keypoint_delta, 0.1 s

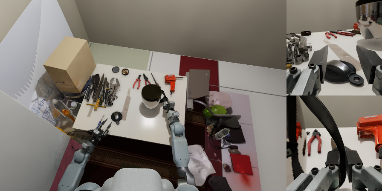R 185 1194 630, -23 15 96, 97 11 21, 9. L -239 1179 413, 55 -6 83, 83 0 -55, 41. Camera 1269, 1 88 47, 100 -1 0

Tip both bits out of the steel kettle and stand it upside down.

R515510491511500503493504497 L500500500496500503503500498
